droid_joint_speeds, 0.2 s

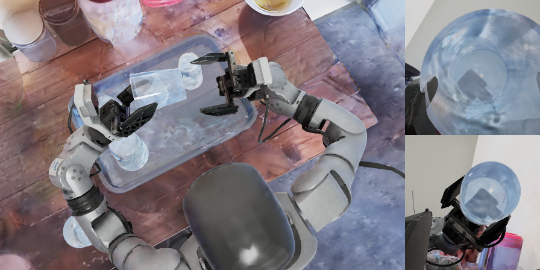R joints -34 -50 34 -1 76 -39 54, 266 -61 279, 10 82 56, 94 -27 22, 79. L joints -49 30 8 3 -82 62 -46, 287 25 302, 3 -88 47, -82 25 51, 66. Camera 23 61 991, 22 -11 -97, -47 -88 -1

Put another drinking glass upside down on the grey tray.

[-0.10, 0.06, 0.05, -0.02, -0.09, 0.05, -0.15, 0.00, -0.02, 0.00, -0.01, 0.00, 0.00, 0.00, -0.01, 0.68]
